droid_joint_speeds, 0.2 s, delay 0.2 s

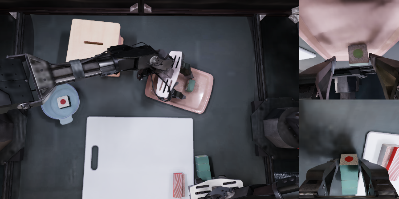R joints 32 6 37 1 46 -62, -170 -206 23, -2 -1 -100, -8 100 -1, 36. L joints 22 45 -21 -33 41 -120, 140 -155 39, -19 -57 -80, 95 -32 1, 59. Camera 2 -2 728, 14 -4 -99, -1 -100 4

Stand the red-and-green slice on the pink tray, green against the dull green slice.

[0.04, -0.26, -0.17, -0.05, 0.39, 0.22, 1.00, 0.03, -0.55, 0.53, 0.00, 0.04, 0.02, 0.00]
